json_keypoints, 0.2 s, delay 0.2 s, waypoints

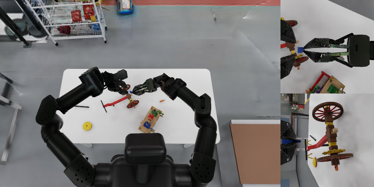R 514 65 161, -16 85 -50, -98 -18 0, 4. L 509 110 217, 10 -49 -87, -98 -19 0, 26. Camera 29 1 1346, 37 1 -93, 1 -100 -1
{"right": {"points": [532.8, -36.9, 221.2, 526.0, 67.7, 161.5, 502.0, 63.3, 161.5]}, "left": {"points": [497.1, 169.1, 321.2, 485.9, 106.0, 217.2, 531.3, 114.6, 217.4]}}

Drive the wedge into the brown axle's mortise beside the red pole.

{"right": {"points": [532.8, -36.6, 221.7, 523.8, 67.6, 162.0, 504.1, 64.0, 161.9]}, "left": {"points": [497.8, 156.9, 300.1, 484.8, 94.1, 196.0, 530.8, 102.4, 195.7]}}
